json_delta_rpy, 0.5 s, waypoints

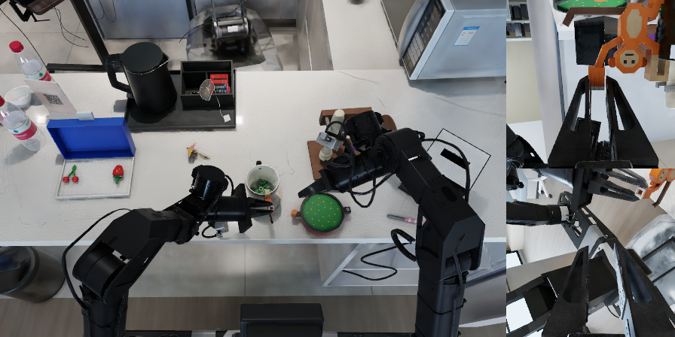R 321 -79 225, -16 80 -58, 34 -51 -79, 20. L 329 -1 119, 18 -88 -44, 98 19 3, 11. Camera 2 28 918, 48 1 -88, 1 -100 0

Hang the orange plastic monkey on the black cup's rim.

{"right": {"position": {"x": -0.4, "y": 0.3, "z": 0.0}, "rotation": {"roll": -0.1, "pitch": 0.0, "yaw": 0.1}, "grip": 0.19}, "left": {"position": {"x": 0.9, "y": 1.8, "z": -7.4}, "rotation": {"roll": 0.7, "pitch": 1.1, "yaw": 0.5}, "grip": 0.00}}
